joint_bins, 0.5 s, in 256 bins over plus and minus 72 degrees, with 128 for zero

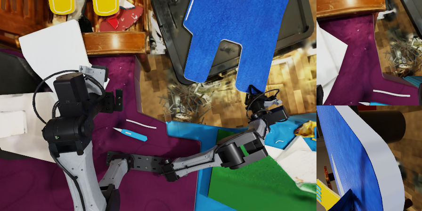R joints -57 147 92 1 -56 44, 407 -462 -27, 88 17 -45, -45 -5 -89, 30. L joints 13 78 99 -83 6 11, 283 138 317, 48 1 -88, 1 -100 -1, 98. Camera 215 -71 916, 7 5 -100, 11 -99 -5

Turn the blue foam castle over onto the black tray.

128 128 128 128 128 128 73 128 128 128 128 128 128 255
